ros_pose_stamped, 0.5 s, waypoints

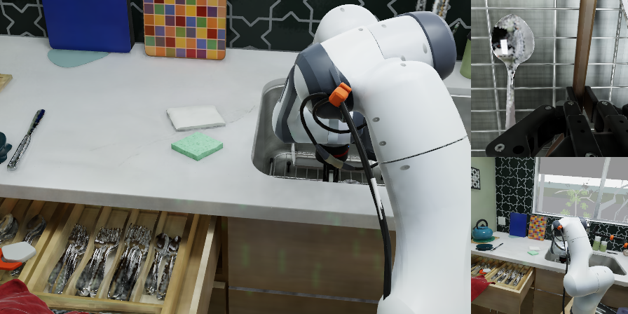R 390 -467 67, -6 -1 -100, -44 90 2, 15. Camera -19 553 1002, 44 -66 -61, -83 -56 0
pose: {position: {x: 0.3901, y: -0.4671, z: 0.0668}, orientation: {x: 0.228, y: -0.973, z: -0.004, w: 0.029}}
gripper: {position: 0.0149}

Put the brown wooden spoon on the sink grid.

pose: {position: {x: 0.3951, y: -0.4711, z: 0.0560}, orientation: {x: 0.234, y: -0.972, z: 0.001, w: 0.011}}
gripper: {position: 0.0000}
